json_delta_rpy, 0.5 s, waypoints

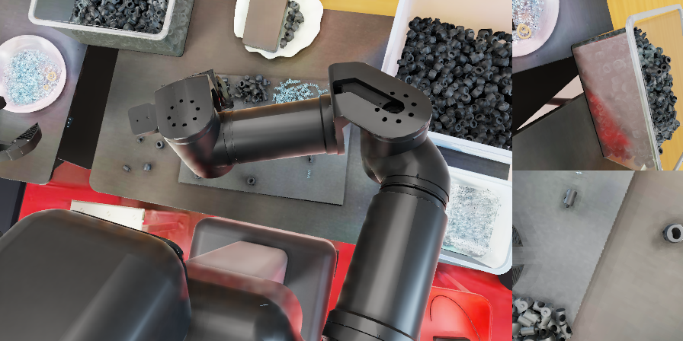R 335 75 29, 7 7 -99, 90 43 10, 15. L 267 438 127, 76 -32 -57, -39 -92 -1, 94. Camera 181 -170 850, 7 18 -98, 19 -97 -16

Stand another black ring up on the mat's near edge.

{"right": {"position": {"x": 1.1, "y": 1.2, "z": 19.8}, "rotation": {"roll": 0.2, "pitch": -0.1, "yaw": 0.0}, "grip": 0.08}}
